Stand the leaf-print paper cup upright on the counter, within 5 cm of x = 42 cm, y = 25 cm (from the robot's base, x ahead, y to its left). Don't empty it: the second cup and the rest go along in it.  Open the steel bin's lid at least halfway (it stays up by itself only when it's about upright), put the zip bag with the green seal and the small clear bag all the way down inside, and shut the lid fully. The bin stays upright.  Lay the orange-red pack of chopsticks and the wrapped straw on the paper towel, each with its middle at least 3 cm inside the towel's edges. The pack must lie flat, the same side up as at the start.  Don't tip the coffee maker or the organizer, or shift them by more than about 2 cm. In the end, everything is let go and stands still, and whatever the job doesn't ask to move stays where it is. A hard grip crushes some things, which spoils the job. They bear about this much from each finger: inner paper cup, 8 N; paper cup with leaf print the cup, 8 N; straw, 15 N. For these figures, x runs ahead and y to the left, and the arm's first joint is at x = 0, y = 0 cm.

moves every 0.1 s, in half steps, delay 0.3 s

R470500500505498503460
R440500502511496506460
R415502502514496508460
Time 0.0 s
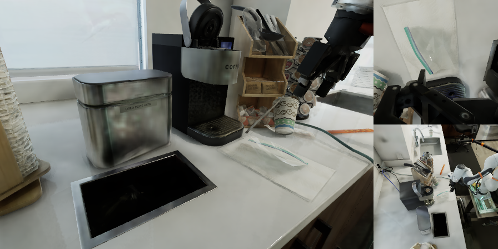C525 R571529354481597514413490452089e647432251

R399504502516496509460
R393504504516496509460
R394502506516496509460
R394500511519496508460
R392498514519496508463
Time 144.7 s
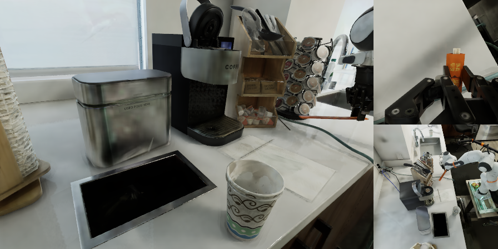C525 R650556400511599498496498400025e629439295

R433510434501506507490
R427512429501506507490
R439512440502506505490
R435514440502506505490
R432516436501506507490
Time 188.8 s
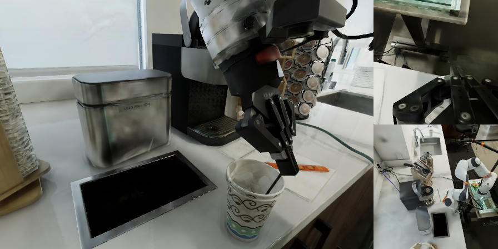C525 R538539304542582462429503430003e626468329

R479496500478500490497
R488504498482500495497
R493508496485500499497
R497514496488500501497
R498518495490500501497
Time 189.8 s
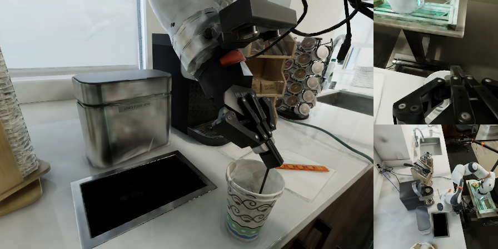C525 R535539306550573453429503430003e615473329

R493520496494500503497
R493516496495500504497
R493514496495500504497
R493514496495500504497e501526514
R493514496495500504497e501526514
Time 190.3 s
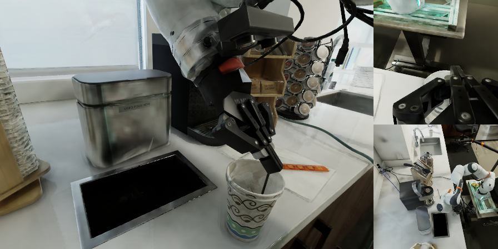C525 R535540306551572452429503429003e615475330

R493512496495500504497
R491508495495500504497
R493504496
R496498498
R497496501
R501494503
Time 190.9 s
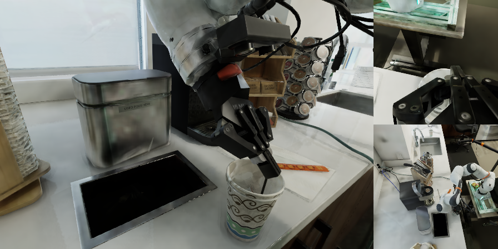C525 R534543305550571451430501429003e615477331

R503496504
hold
hold
hold
hold
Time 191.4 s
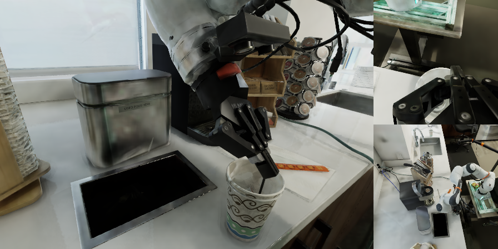C525 R534542305549572450430499429003e615478332

hold
R503500499501498498540
R503500499501498498540
R503500499501498498538
R503500499501498498529
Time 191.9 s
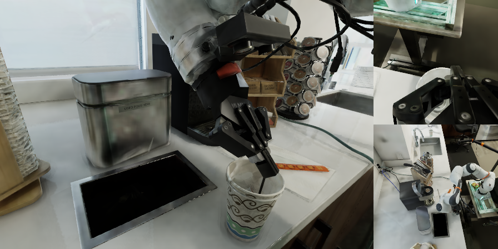C525 R534542305549572450429500430006e615478332

R503500499501498498520
R503500499501498498511
R499474506
R497448514
R490424527502500501500
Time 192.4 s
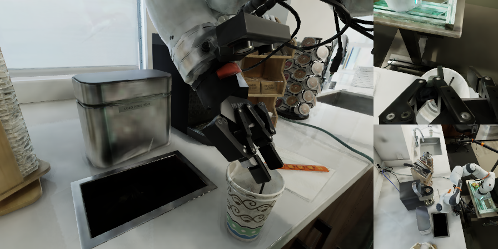C525 R534542305549572451429500429044e615478331

R483406536504502502500
R473410554505502507500
R468422563509502509500
R469440561506502510500
R473458558506500510500e475496487
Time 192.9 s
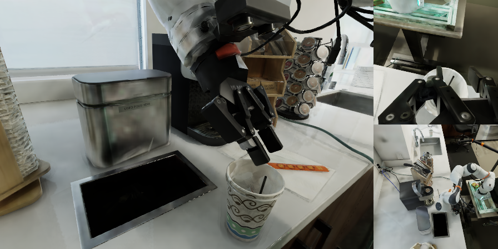C525 R532533309549573452429501430044e613476330

R478470554507498508500
R481478549505496507500
R484482539503496506500
R486484534503496506500
R488486530502498505500
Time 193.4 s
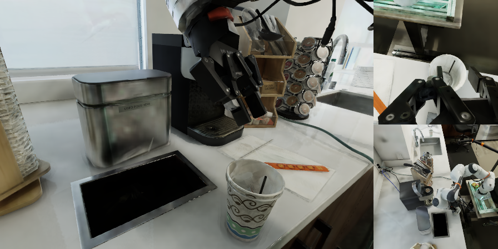C525 R528526318544578455427501431044e611473327

R491488529
R491486529502496505500
R491488529
R494490524
R497492519
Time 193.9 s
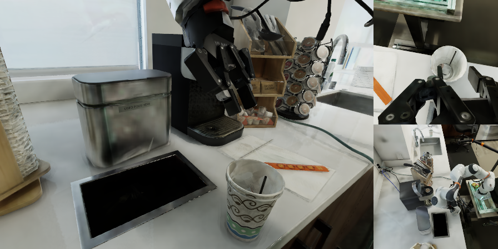C525 R525524322541581458427501432044e609473327

R499494515
R500496513
R499496511
R499496506
R501498503
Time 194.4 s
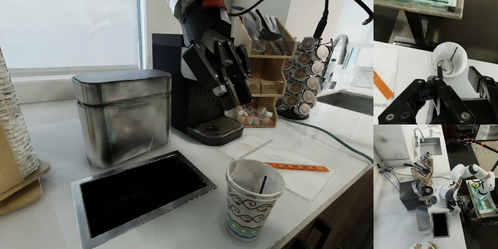C525 R524523325540582458428500431044e608474326

hold
hold
hold
hold
hold
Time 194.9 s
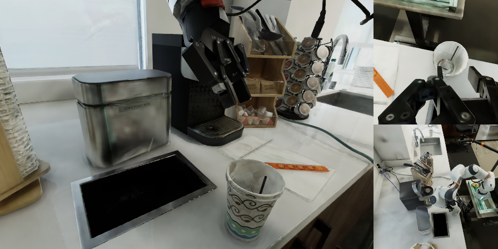C525 R524523325540581458428500430044e607474326

hold
hold
hold
hold
hold
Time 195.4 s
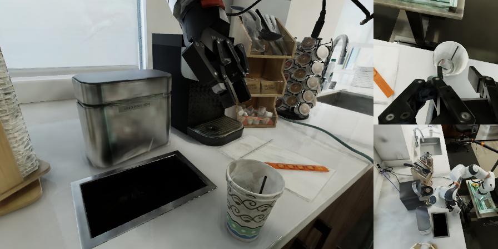C525 R524523325540581458428500430044e607474326

hold
hold
hold
hold
hold
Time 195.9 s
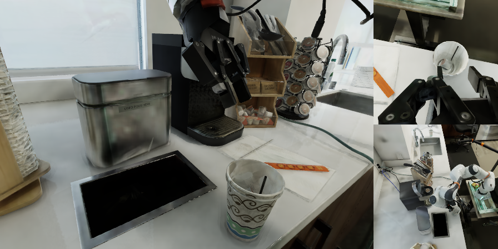C525 R524523326540581458428500430044e607474326

done
